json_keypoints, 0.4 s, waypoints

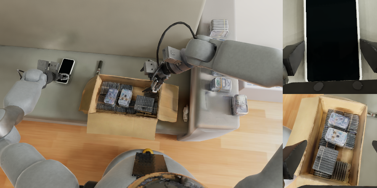R 423 62 344, -11 64 -76, 98 17 0, 97. L 556 569 19, 49 -4 -87, -9 -100 0, 79. Camera 116 33 1101, 31 3 -95, 10 -100 0
{"right": {"points": [436.0, -14.2, 436.1, 365.5, 52.0, 344.1, 480.6, 72.2, 344.6]}, "left": {"points": [496.8, 573.9, 123.3, 551.1, 519.2, 18.8, 560.2, 617.9, 18.8]}}

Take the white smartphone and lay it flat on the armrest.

{"right": {"points": [435.9, -14.3, 436.3, 364.9, 51.9, 344.2, 481.5, 72.2, 345.0]}, "left": {"points": [498.8, 571.8, 145.7, 555.5, 537.3, 41.6, 560.8, 594.5, 41.4]}}
